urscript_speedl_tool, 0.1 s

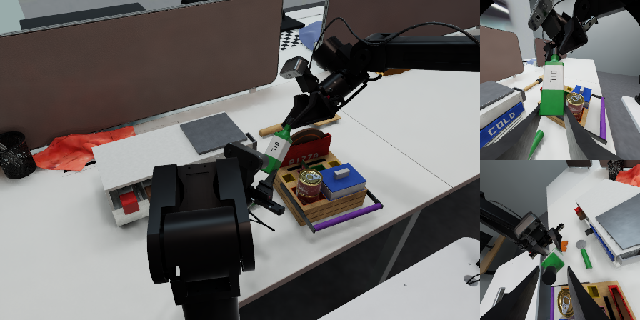R 107 406 587, -77 38 -52, -27 54 79, 43. L 55 472 520, 61 1 79, 79 0 -61, 32. Camera 631, 0 65 76, 100 0 0

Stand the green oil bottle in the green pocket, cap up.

speedl(in_tool([0.000, 0.000, 0.000, 0.01, -0.03, 0.05]), a=5) # right
rq_move(142) # right
speedl(in_tool([0.000, 0.000, 0.000, 0.00, 0.00, 0.00]), a=5) # left
rq_move(255) # left
